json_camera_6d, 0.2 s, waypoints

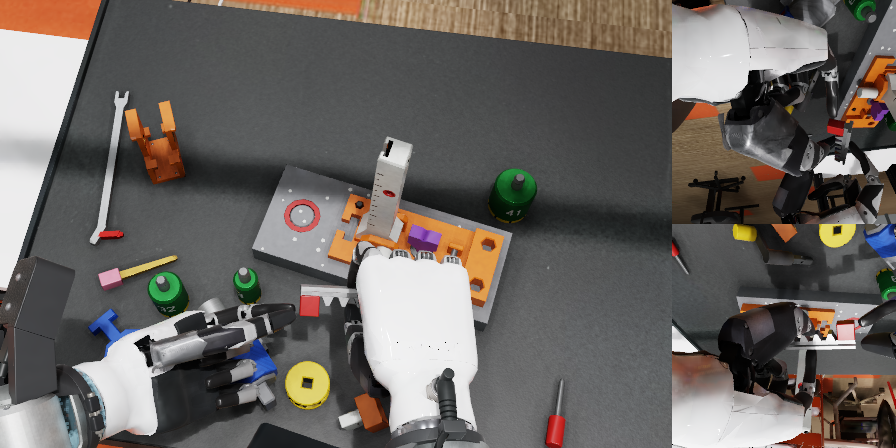R 12 56 659, -32 -7 95, 7 -100 -5, 12, tips 10 89 181, 0 117 180, -11 82 116, -28 85 117, -46 87 119. L -38 68 643, 94 -33 5, 7 3 -100, 32, tips 6 -79 184, -4 -128 181, -16 -84 118, -33 -83 117, -51 -87 118. Camera 765, 0 -41 -91
{"right": {"position": [0.012, 0.056, 0.659], "rotation": [-0.945, -0.048, -0.323, 0.067, -0.997, -0.046], "gripper": 0.012, "thumb": [0.010, 0.089, 0.181], "index": [0.000, 0.117, 0.180], "middle": [-0.011, 0.082, 0.116], "ring": [-0.028, 0.085, 0.117], "little": [-0.046, 0.087, 0.119]}, "left": {"position": [-0.038, 0.068, 0.643], "rotation": [-0.323, -0.945, -0.047, 0.067, 0.026, -0.997], "gripper": 0.032, "thumb": [0.006, -0.079, 0.184], "index": [-0.004, -0.128, 0.181], "middle": [-0.016, -0.084, 0.118], "ring": [-0.033, -0.083, 0.117], "little": [-0.051, -0.087, 0.118]}}

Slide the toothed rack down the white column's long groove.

{"right": {"position": [0.011, 0.056, 0.659], "rotation": [-0.945, -0.048, -0.323, 0.067, -0.997, -0.047], "gripper": 0.000, "thumb": [0.010, 0.089, 0.181], "index": [0.000, 0.117, 0.180], "middle": [-0.011, 0.082, 0.116], "ring": [-0.028, 0.085, 0.117], "little": [-0.046, 0.087, 0.119]}, "left": {"position": [-0.033, 0.067, 0.649], "rotation": [-0.324, -0.945, -0.056, 0.082, 0.031, -0.996], "gripper": 0.029, "thumb": [0.006, -0.080, 0.184], "index": [-0.004, -0.128, 0.181], "middle": [-0.016, -0.084, 0.118], "ring": [-0.033, -0.083, 0.117], "little": [-0.051, -0.087, 0.118]}}
